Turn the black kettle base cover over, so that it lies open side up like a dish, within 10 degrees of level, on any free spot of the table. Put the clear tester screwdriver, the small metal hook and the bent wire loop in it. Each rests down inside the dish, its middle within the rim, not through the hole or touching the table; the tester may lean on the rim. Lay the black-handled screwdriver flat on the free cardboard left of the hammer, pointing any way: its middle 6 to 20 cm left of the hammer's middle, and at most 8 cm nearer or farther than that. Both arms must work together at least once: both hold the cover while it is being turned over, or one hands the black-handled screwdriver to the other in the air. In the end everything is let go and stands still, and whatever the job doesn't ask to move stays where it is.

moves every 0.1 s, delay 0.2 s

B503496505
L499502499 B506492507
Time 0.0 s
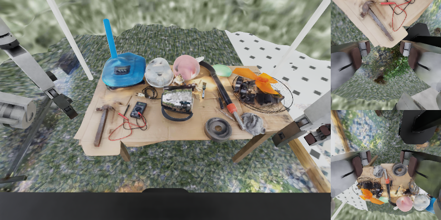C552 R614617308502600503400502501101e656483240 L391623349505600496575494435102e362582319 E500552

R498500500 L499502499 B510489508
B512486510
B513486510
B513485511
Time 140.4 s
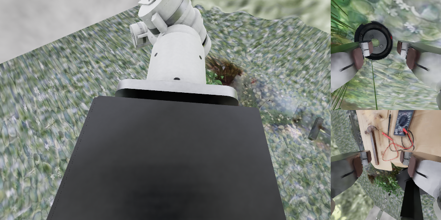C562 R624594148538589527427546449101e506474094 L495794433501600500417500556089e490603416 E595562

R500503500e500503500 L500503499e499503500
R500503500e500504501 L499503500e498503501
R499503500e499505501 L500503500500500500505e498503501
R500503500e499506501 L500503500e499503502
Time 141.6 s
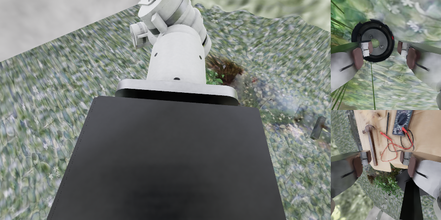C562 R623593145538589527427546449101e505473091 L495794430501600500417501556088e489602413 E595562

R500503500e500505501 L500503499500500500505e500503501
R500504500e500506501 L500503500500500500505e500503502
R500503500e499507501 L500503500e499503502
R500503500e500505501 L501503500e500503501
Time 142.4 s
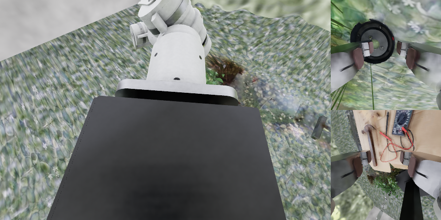C562 R623592145538589527427546449101e505473091 L495794429501600500417501556087e489602413 E595562

Re499503501 Le500501501
hold
hold
L500501500500500500505
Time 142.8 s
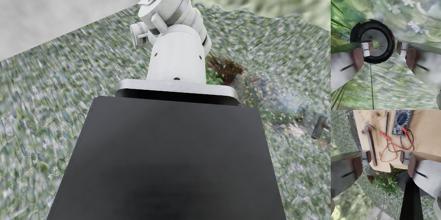C562 R623592145538589527427546449101e505473091 L495794429501600500417501556086e489602413 E595562

hold
hold
hold
hold
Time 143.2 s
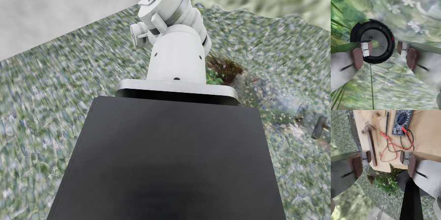C562 R623592145538589527427546449101e505473091 L495794429501600500417501556088e489603413 E595562

L500500500500500500505
hold
hold
hold
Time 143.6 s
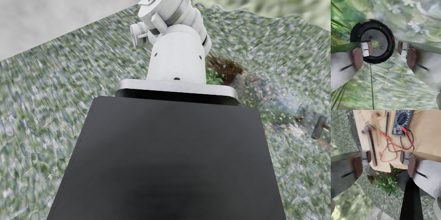C562 R623592145538589527427546449101e505473091 L495794430501600500417501556091e489603413 E595562

hold
hold
L500501500500500500505
hold
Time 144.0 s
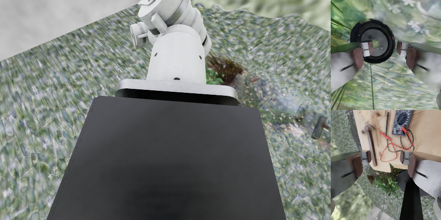C562 R623592145538589527427546449101e505473091 L495794430501600500417501556088e489603413 E595562

hold
hold
hold
L500501500500500500505
